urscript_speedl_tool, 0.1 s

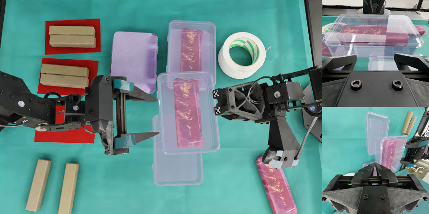R 135 545 108, -54 84 -3, -84 -54 -6, 0. L -2 547 96, 93 35 5, 6 -1 -100, 65. Camera 680, 3 98 21, 100 -3 0

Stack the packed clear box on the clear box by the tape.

speedl(in_tool([-0.100, -0.017, -0.016, 0.00, -0.06, 0.09]), a=5) # right
rq_move(255) # right
speedl(in_tool([0.013, -0.103, 0.016, -0.05, 0.03, 0.01]), a=5) # left
rq_move(1) # left
